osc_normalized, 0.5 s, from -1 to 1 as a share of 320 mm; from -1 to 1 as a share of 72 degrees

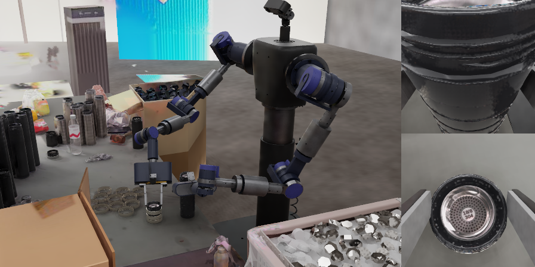R 572 95 82, 17 63 -76, 97 -26 0, 55. L 430 110 145, -8 -93 -37, -100 9 0, 64. Camera 939 1675 974, -32 -88 -34, -94 34 0

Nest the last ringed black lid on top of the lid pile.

[0.001, 0.005, -0.015, -0.022, 0.006, -0.001, -0.11, 0.000, 0.000, 0.000, 0.000, 0.000, 0.000, -0.29]
